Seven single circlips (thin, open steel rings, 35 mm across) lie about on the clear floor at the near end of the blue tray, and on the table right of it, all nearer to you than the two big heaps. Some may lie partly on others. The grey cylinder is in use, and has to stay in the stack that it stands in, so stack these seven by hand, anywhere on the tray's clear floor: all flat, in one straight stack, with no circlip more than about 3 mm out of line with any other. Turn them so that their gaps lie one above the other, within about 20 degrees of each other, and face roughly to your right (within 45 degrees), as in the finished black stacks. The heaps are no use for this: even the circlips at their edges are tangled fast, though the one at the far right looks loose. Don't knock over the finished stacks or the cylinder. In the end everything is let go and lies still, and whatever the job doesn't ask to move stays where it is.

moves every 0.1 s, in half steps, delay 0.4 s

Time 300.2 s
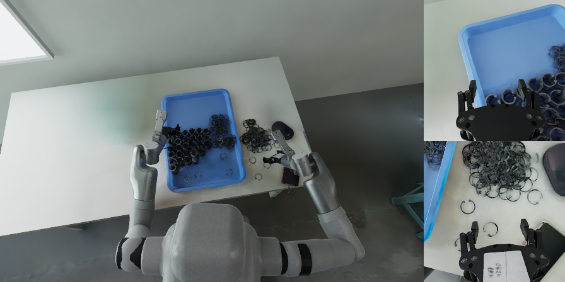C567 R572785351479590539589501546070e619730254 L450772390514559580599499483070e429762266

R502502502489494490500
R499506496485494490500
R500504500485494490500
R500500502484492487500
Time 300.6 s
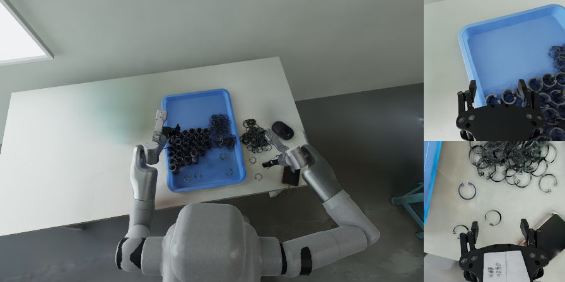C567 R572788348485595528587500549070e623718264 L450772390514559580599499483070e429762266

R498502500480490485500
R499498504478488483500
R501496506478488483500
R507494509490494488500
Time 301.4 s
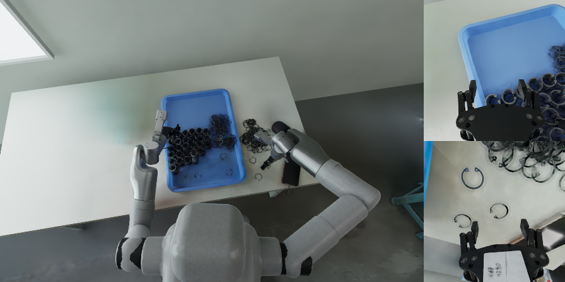C567 R571791346498600500581501559070e615695287 L450772390514559580599499483070e429762266

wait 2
R498504500500484500473
R498510500500466500473
R496512497498462500482
R495512495498462498500e479458521
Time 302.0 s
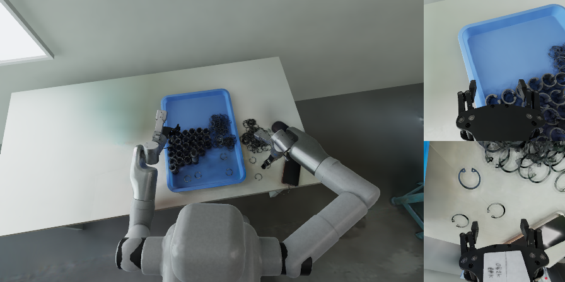C567 R571791346500600500581500559070e614693289 L450772390514559580599499483070e429762266

R496512497500462498500e477458521
R502510500500460498500
R502518498498478500500
R503522496498494498500
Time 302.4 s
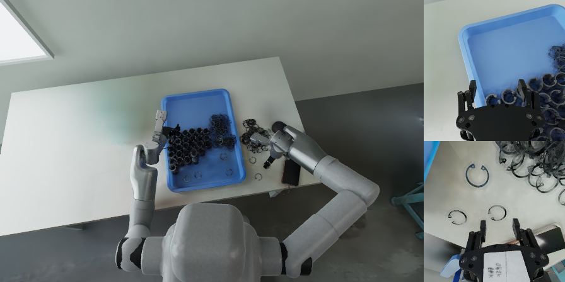C567 R570793346499600500564501577044e612690291 L450772390514559580599499483070e429762266

R502518498
R499516496e504518499
R500516498e505520497
R499514496
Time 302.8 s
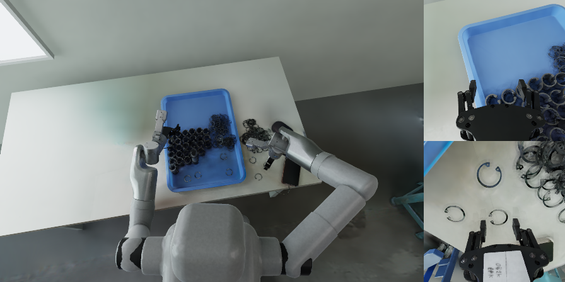C567 R570795347500600500549500587044e609686293 L450772390514559580599499483070e429762266

R501512496
R502512500
R500512500
R500510500
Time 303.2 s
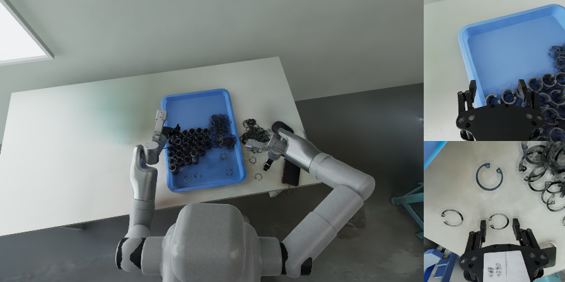C567 R570798346500600500549500587044e609688294 L450772390514559580599499483070e429762266

R500508498500500500484
R501506496500500500485
R499506492498500502490
R497506491
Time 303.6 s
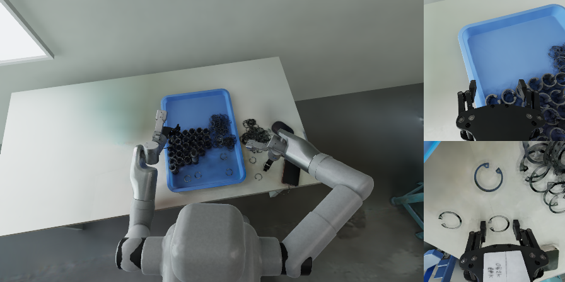C567 R570800347500600500549500587044e609689294 L450772390514559580599499483070e429762266

R497506491
R499506492
R499504492498500500506
R499504492
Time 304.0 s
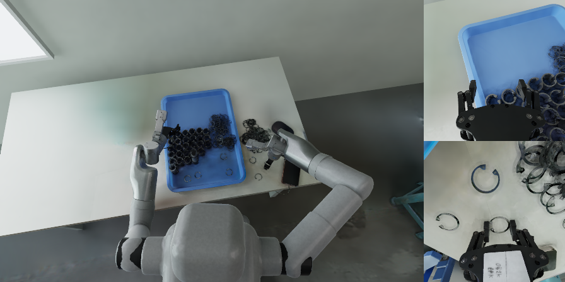C567 R571800348500600501549499587033e609690294 L450772390514559580599499483070e429762266

R499504492
R499504494
R499504494
R499504492
R499504492
R499504494
R499504494
R499504492
R499504492
R499504494
R499504494
R499490492
R499476492
R496452499500482500500
R495434509502466500500
R472440514502460500500
R449452519502460498500e482480515
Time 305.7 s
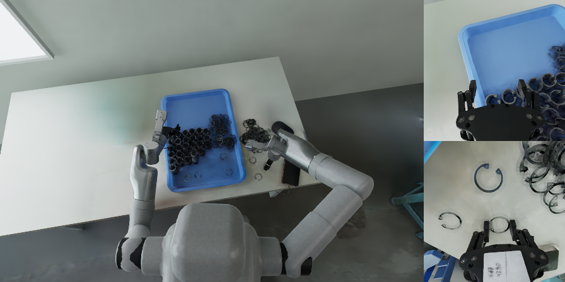C567 R570799345500600499549501587033e608688294 L450772390514559580599499483070e429762266

R433474518502458498500e474500526
R424490519502460502500
R429498516502460502500
R433496518502460500500
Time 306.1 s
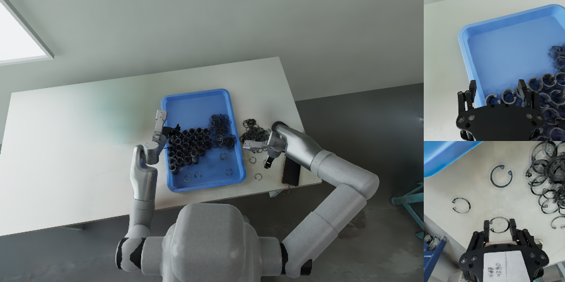C567 R567790347500600499529501596033e607682294 L450772390514559580599499483070e429762266

R435498517500460498500
R439498517502458498500e459508530
R443498518502458500500e464512525
R441498515500460502500
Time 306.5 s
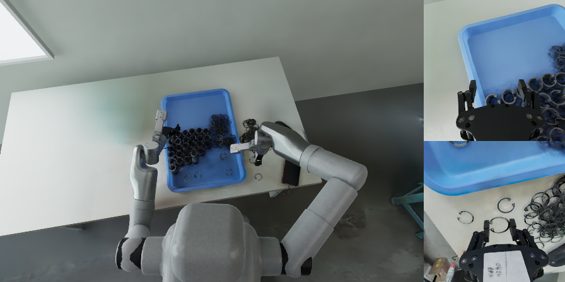C567 R553788349499600499500501600033e600682300 L450772390514559580599499483070e429762266

R445496516502462500500
R447496514502460498500
R450498513500460498500
R451498515500460500500
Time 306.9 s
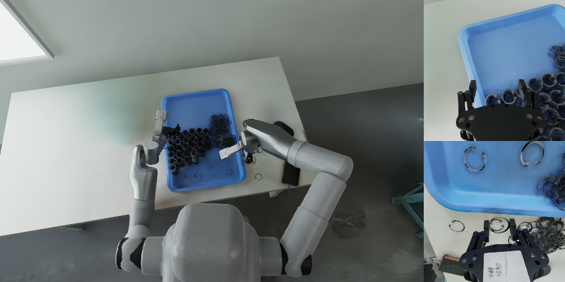C567 R541788352500600499470501595033e592682306 L450772390514559580599499483070e429762266

R457498514502460500500
R459496514502460500500
R462498512502460500500
R464500513502462500500
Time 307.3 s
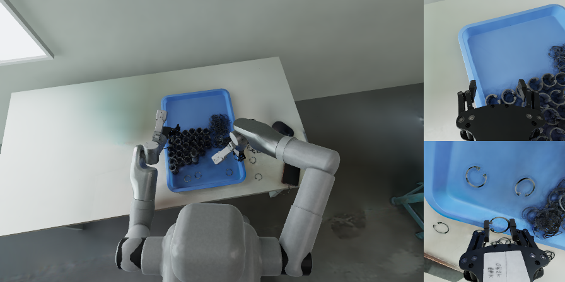C567 R529788354500600499441501581033e582682310 L450772390514559580599499483070e429762266

R468504511502462500500
R470508510502460498500
R476512509502460500500
R483516508500460500500
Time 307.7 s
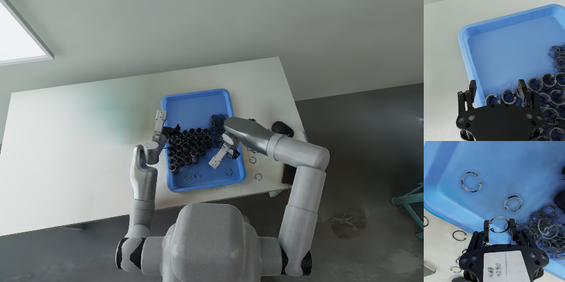C567 R522788356500600499422500563033e576683313 L450772390514559580599499483070e429762266

R493510507500478500500
R493510505502478500500
R495510505502472500500
R495510503500478500500e502520502
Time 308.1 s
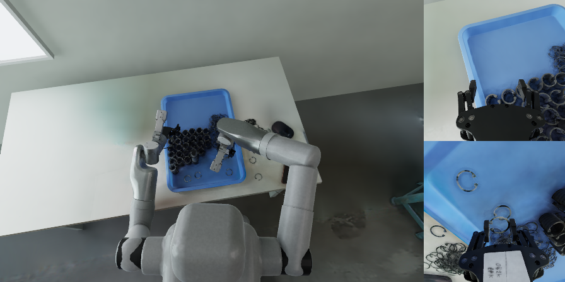C567 R517791357500600499406500534033e571684314 L450772390514559580599499483070e429762266

R497508506502474500500e504522503
R495510503502466500500
R497508504500462500500
R497508504500460500500
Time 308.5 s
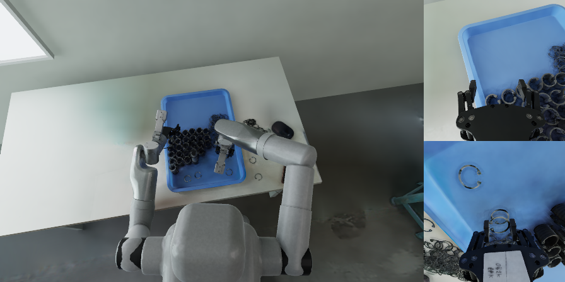C567 R516793357500600499402500520033e569686315 L450772390514559580599499483070e429762266

R499506506502460500500
R499504504502462500500e506514501
R499500504500478500500e508514499
R496498501
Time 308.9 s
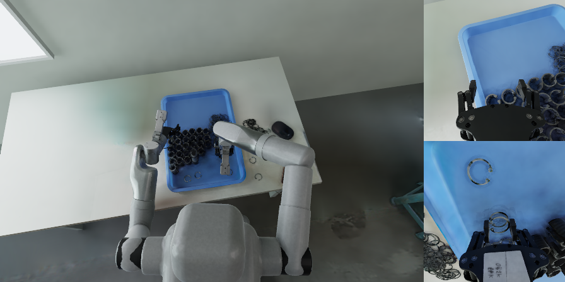C567 R515795357500600499400500494033e569689315 L450772390514559580599499483070e429762266

R499496506
R501496506
R501496506
R499496504
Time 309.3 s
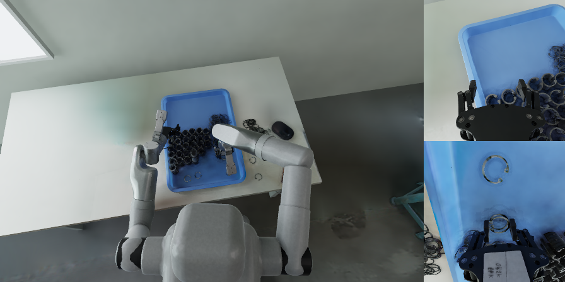C567 R515796357501600499404500473033e569691315 L450772390514559580599499483070e429762266

R499498504
hold
R499504504
R499510504
R498514502
R496512499
R496510499
R498510498
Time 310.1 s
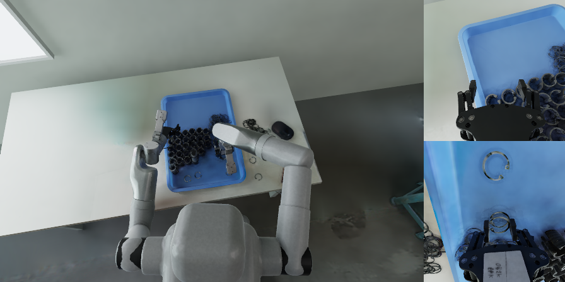C567 R516796358501600500403501474033e569691315 L450772390514559580599499483070e429762266

R499508496e506512499
R498506498e506510499
R498502498
hold
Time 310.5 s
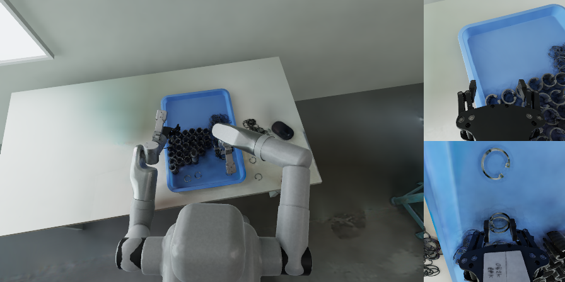C567 R515798359500600500403500474033e568693315 L450772390514559580599499483070e429762266

hold
R500500498500500500514
R500500500500500500511
R500500500500500500507
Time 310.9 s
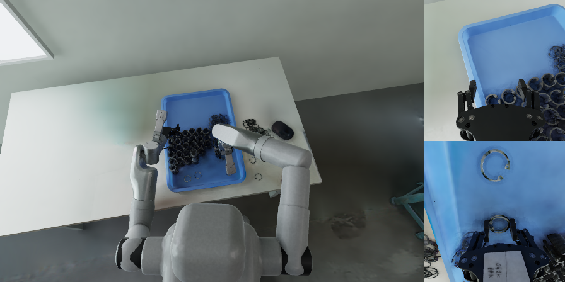C567 R515799358500600500403500474033e568694315 L450772390514559580599499483070e429762266

hold
hold
hold
hold
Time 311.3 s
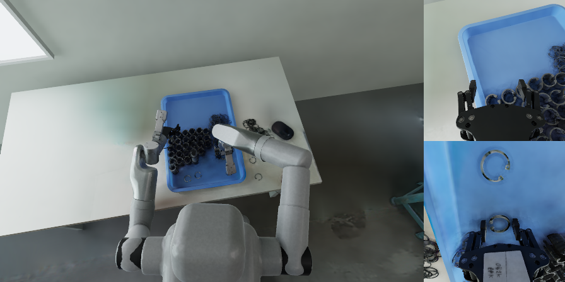C567 R515799358500600500403500474044e569694315 L450772390514559580599499483070e429762266

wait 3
R500486500
R500472500
R506454499502502502500
R512444498
R537454497500504500500
R555468496500506500500
R570486492500506500500e563496481
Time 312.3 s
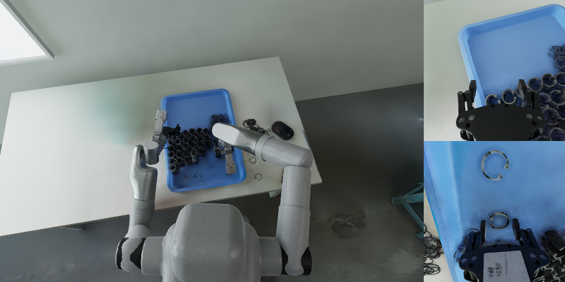C567 R515795358500600500403500474044e570692315 L450772390514559580599499483070e429762266

R570496490500506500500e564504479
R563502487
R558502489498504500500
R554500490500506500500
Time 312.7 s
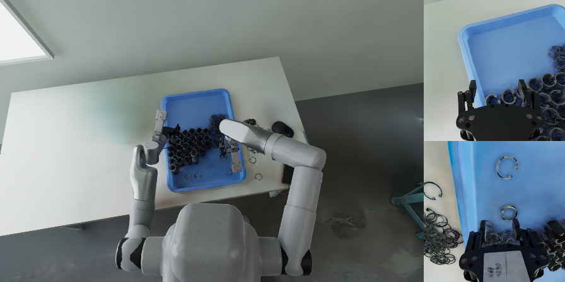C567 R525787357500600501403500477044e579686312 L450772390514559580599499483070e429762266

R554500492500506500500
R550500491500506500500
R548500493
R541504494500506502500
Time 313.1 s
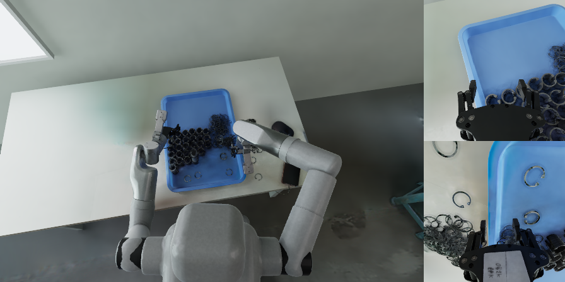C567 R537787355500600500402500481044e589686308 L450772390514559580599499483070e429762266

R539508494500506502500
R533514493498506500500
R526520492
R515516494e511518494
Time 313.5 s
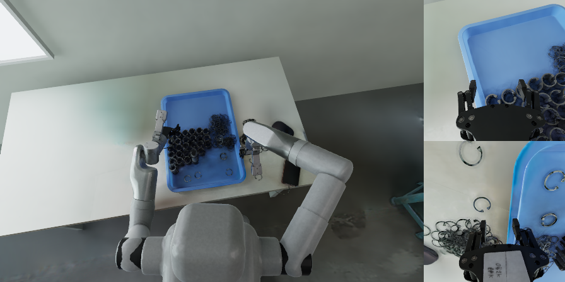C567 R545787354500600500401500484044e595686305 L450772390514559580599499483070e429762266

R511518496500504500500e511518496
R506518499
R505516497500504500500
R502514498
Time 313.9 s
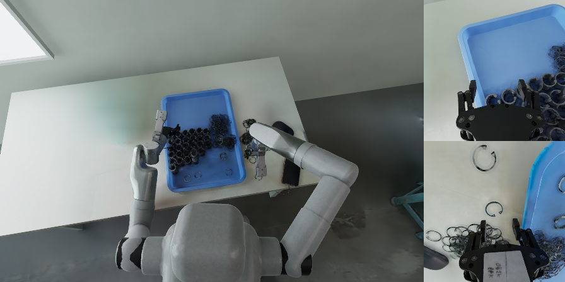C567 R551790354500600500401500487044e598687303 L450772390514559580599499483070e429762266

R502516498498504500500
R502514498498504500500
R500514498500504502500
R500514498
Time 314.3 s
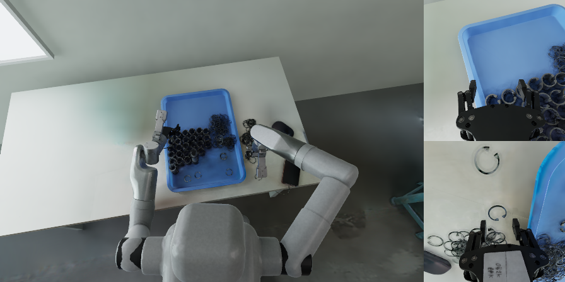C567 R552793354500600501401500489044e599690302 L450772390514559580599499483070e429762266

R503512496
R502508498500502500500
R500504500
R500504498
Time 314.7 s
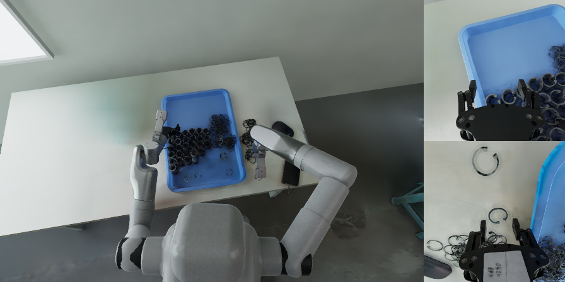C567 R552795354500600500400500491044e599691303 L450772390514559580599499483070e429762266

hold
hold
hold
hold
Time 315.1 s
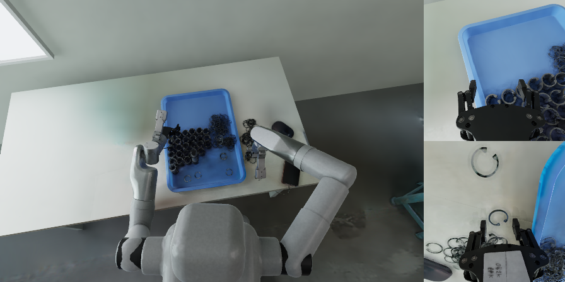C567 R552796354500600501400500492044e599692303 L450772390514559580599499483070e429762266

hold
R500506500
R500512500
R500516500
R500510500
R500510500
R498512500
R498512500
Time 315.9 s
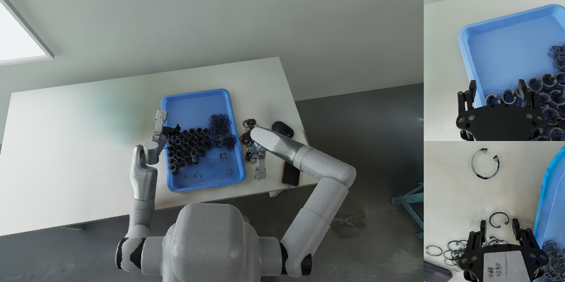C567 R553798353500600500400500492044e599692303 L450772390514559580599499483070e429762266

R498508500
R500504500498500500485
R500504500498500500485
R502504500500500498489
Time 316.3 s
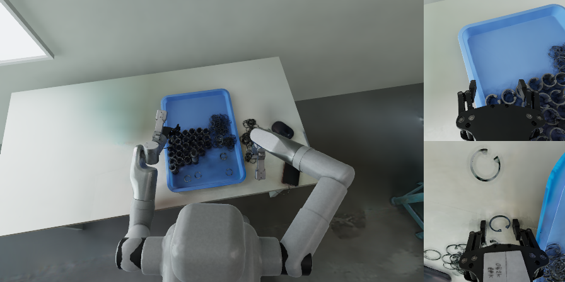C567 R553800353500600500400500492044e599694303 L450772390514559580599499483070e429762266

R502502498500500498495
R502502498500500498495
R502502498500500500495
R501502496500500500505
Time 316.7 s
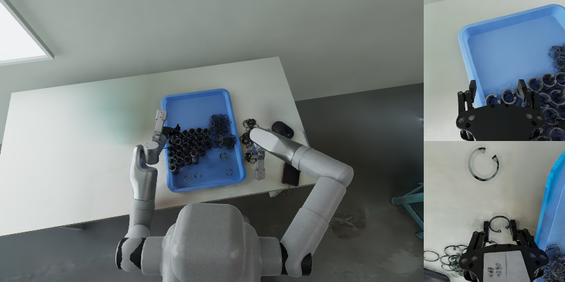C567 R552800354499600500400499493034e598694303 L450772390514559580599499483070e429762266

R501502496
R500502498
R500502498
R502502498
R503502496
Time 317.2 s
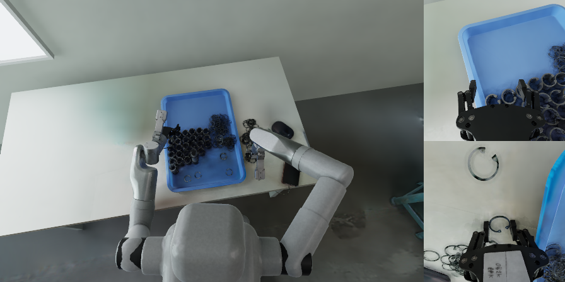C567 R552800354499600500400499493034e598694303 L450772390514559580599499483070e429762266

R500502498
R500502498
R500502498
R500502498
R502502498
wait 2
R500488498
R500474498
R494458501500516500500
R485448508502532500500
R466458511502538500500
R450468513502538500500
R440482511502536500500
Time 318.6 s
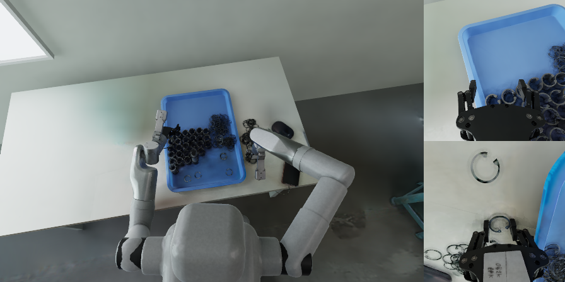C567 R553798352500600499400500495034e598693303 L450772390514559580599499483070e429762266

R439490513502536500500
R442496511500536500500
R444496510500536502500
R448496508502538502500
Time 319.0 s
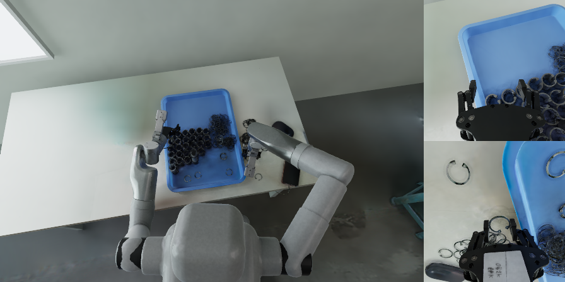C567 R546792354501600499403501522034e596690304 L450772390514559580599499483070e429762266

R452496509500538500500
R452496507500536500500e463496517
R452496509502538502500e463492515
R460494508502538500500
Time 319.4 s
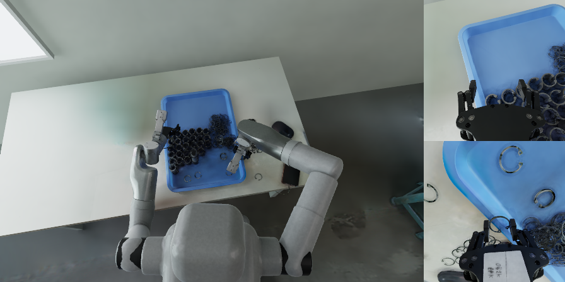C567 R536791355500600500412500548034e589691308 L450772390514559580599499483070e429762266

R464494511502538500500
R462496509500538500500
R465498505500538502500
R467500503500536502500
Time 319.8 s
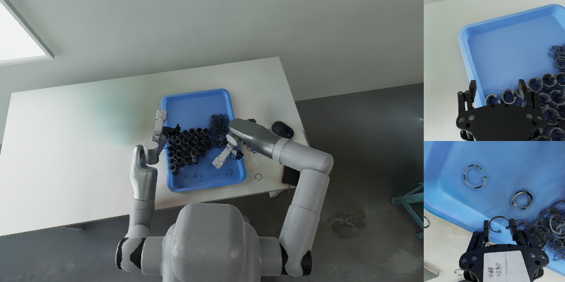C567 R526791357501600500432500573034e582692312 L450772390514559580599499483070e429762266

R471502506500536502500e477502507
R479500503500522502500e481496505
R487500506502522500500
R487500506502530500500
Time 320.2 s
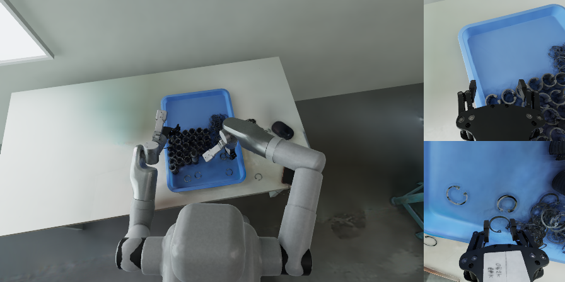C567 R521791357501600500452501588034e578693313 L450772390514559580599499483070e429762266

R485502504502522500500
R486504502500524502500
R488506502500534502500
R490508502500538502500
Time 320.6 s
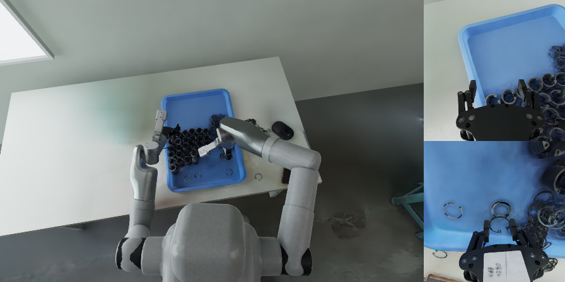C567 R518792358500600500471500596034e575694314 L450772390514559580599499483070e429762266

R490506500500538502500
R492502501500538502500
R494500501500538502500
R496500501500524502500
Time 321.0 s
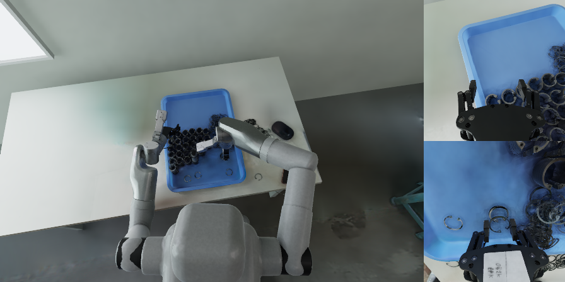C567 R517794358501600500495500600034e574698314 L450772390514559580599499483070e429762266

R496498501500508502500
R498496502
R499496504
R499496504
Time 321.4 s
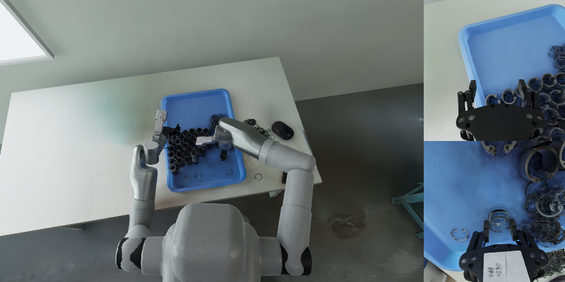C567 R516795358500600500518500598034e574702314 L450772390514559580599499483070e429762266

R497496504
R497496504
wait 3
R500504500
R500510500
R500516500
R500516498
R500512498
R500512498
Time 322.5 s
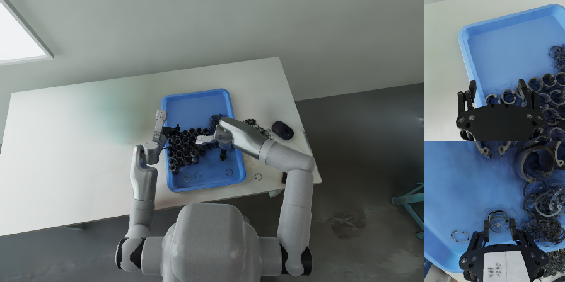C567 R516795358500600500519500598034e575703314 L450772390514559580599499483070e429762266

R500508498e495492503
R498506498e495490503
hold
hold
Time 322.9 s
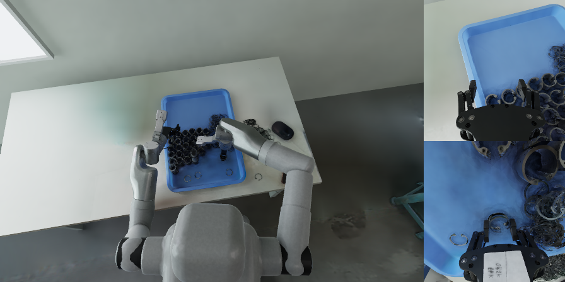C567 R516797359500600500520500598034e574704314 L450772390514559580599499483070e429762266

hold
hold
R500500500502498500514
R500500500502500500510
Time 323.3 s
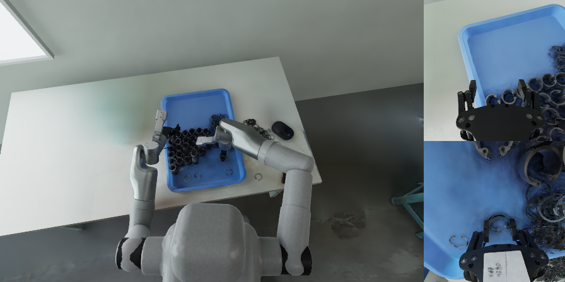C567 R516798358500600499519501598034e574704314 L450772390514559580599499483070e429762266

R500500498500500500507
hold
hold
hold
hold
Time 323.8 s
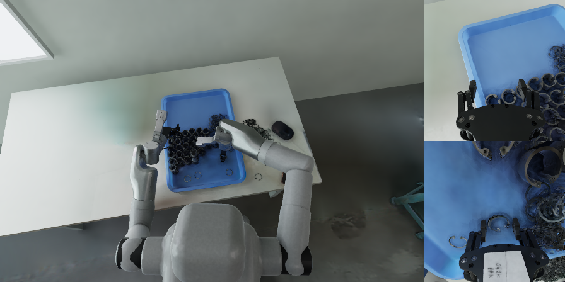C567 R515798358500600500519500598044e574704314 L450772390514559580599499483070e429762266

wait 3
R500486500
R500472500
R509452495500494500500
R518438489500488500500
R539454480500486500500
R557476470502484498500
R549494473500488498500e543468484
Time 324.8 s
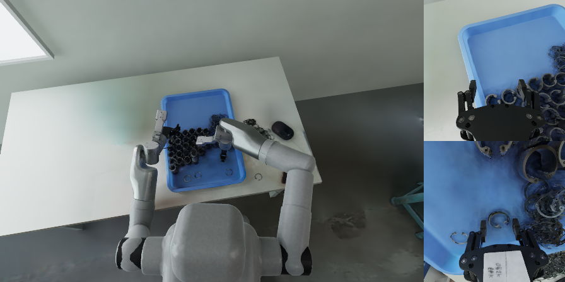C567 R516795358500600500518500598044e575701314 L450772390514559580599499483070e429762266

R545496470500486500500e539468482
R555496468500484500500
R544500476500490498500
R542500474500488498500
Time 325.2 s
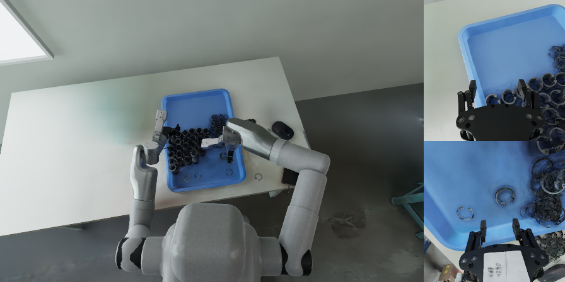C567 R523788353500600500509500600044e584694311 L450772390514559580599499483070e429762266

R547498467500482500500
R560498463500482500500
R556498464500482500500
R552500465498482500500
